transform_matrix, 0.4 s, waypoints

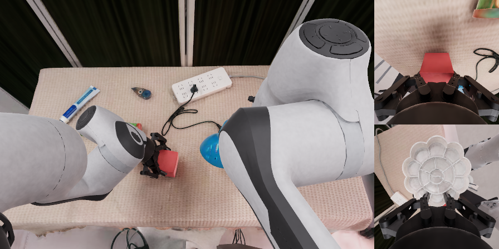R 328 -195 320, 0 0 -100, -92 39 0, 43. L 366 30 54, -12 -49 -87, 97 -24 0, 66. Camera 149 -33 844, 40 -2 -91, -6 -100 0
right matrix: -0.386 -0.923 0.003 0.328 -0.923 0.386 0.003 -0.195 -0.004 -0.002 -1.000 0.320; gripper: 0.043
left matrix: 0.211 0.970 -0.122 0.366 0.839 -0.243 -0.486 0.030 -0.501 0.000 -0.865 0.054; gripper: 0.066

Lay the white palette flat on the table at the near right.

right matrix: -0.430 -0.903 0.003 0.331 -0.903 0.430 -0.003 -0.261 0.001 -0.004 -1.000 0.270; gripper: 0.002
left matrix: 0.210 0.971 -0.118 0.364 0.840 -0.241 -0.487 0.029 -0.501 0.003 -0.866 0.051; gripper: 0.085
